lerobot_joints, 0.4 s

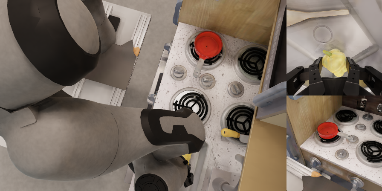R joints -81 42 33 -138 0 171 32, 381 -275 40, 26 27 -93, -74 67 -1, 47. Camera 261 -302 909, -7 21 -98, 95 31 0
{"j1.pos": -80.6, "j2.pos": 42.3, "j3.pos": 32.6, "j4.pos": -137.6, "j5.pos": 0.3, "j6.pos": 170.9, "j7.pos": 32.3, "grip.pos": 56}

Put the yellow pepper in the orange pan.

{"j1.pos": -94.4, "j2.pos": 30.5, "j3.pos": 51.4, "j4.pos": -143.4, "j5.pos": 3.1, "j6.pos": 160.7, "j7.pos": 31.3, "grip.pos": 8}
